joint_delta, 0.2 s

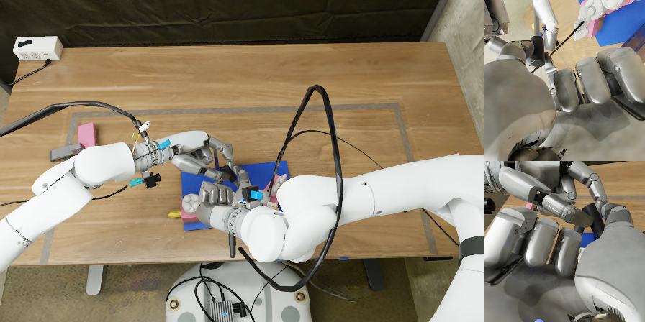R joints 27 -43 -84 -144 -71 64 53, 435 11 270, 99 5 -14, 12 -81 57, 29, tips -64 -145 227, -60 -183 228, -31 -146 129, -10 -149 126, 9 -156 117. L joints 18 67 47 -123 -41 20 -26, 434 8 270, -53 -70 -47, 83 -31 -47, 14, tips -47 153 215, -47 177 217, -20 149 122, 1 151 118, 20 157 110. Camera 107 0 1036, 42 -2 -91, -6 -100 0

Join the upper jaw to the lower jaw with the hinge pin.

R501501500503497501496499t500499500i500501500r500500500 L500500500500500500500486
